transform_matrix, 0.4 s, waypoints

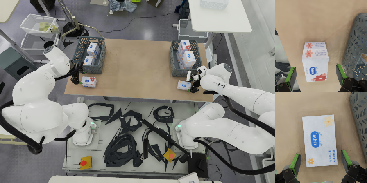R 320 -412 21, 7 41 -91, 98 -19 0, 82. L 322 423 86, 0 -24 -97, 100 -4 1, 81. Camera -221 -24 1069, 42 2 -91, 4 -100 0
right matrix: 0.170 0.983 0.075 0.320 0.895 -0.186 0.406 -0.412 0.413 -0.002 -0.911 0.021; gripper: 0.082
left matrix: 0.043 0.999 -0.002 0.322 0.969 -0.042 -0.241 0.423 -0.241 0.008 -0.970 0.086; gripper: 0.081

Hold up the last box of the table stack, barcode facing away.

right matrix: 0.169 0.983 0.076 0.321 0.895 -0.185 0.406 -0.413 0.413 0.000 -0.911 0.018; gripper: 0.078
left matrix: 0.042 0.999 -0.007 0.321 0.970 -0.043 -0.238 0.423 -0.238 0.004 -0.971 0.090; gripper: 0.082
